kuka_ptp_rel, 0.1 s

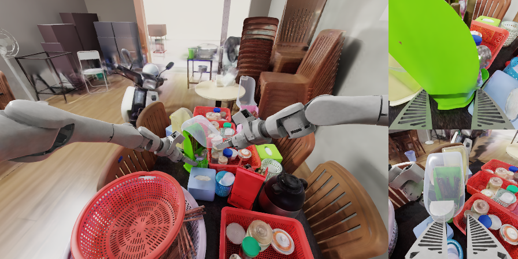R joints 52 -67 -119 -119 95 -27 -13, 598 -102 273, 53 43 -73, 63 -77 0, 47. L joints -31 34 125 -68 -84 6 -16, 671 53 105, 40 -55 -73, -81 -59 0, 104. Base. Camera 53 25 746, 81 1 -58, 1 -100 1

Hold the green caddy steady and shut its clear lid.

R: PTP_REL {A1 0.29, A2 1.51, A3 -1.08, A4 0.93, A5 1.70, A6 -0.17, A7 -0.78}
R: GRIP(47.2)
L: GRIP(101.3)
